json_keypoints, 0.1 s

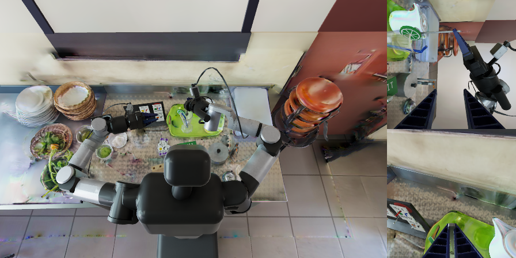R 565 -27 302, 77 43 -47, 44 -89 -10, 8. L 435 144 318, 38 -91 -15, 6 -14 99, 39. Camera -162 -31 1309, 47 -2 -88, -1 -100 2
{"right": {"points": [473.2, -79.4, 358.4, 559.3, -15.1, 303.2, 571.6, -39.7, 300.5]}, "left": {"points": [390.1, 254.1, 335.6, 437.2, 140.4, 347.0, 433.7, 148.5, 288.4]}}

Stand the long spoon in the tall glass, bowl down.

{"right": {"points": [475.7, -80.3, 344.0, 562.4, -18.6, 287.6, 571.3, -36.4, 285.4]}, "left": {"points": [390.1, 254.1, 335.4, 437.3, 140.4, 347.4, 433.8, 148.5, 288.2]}}
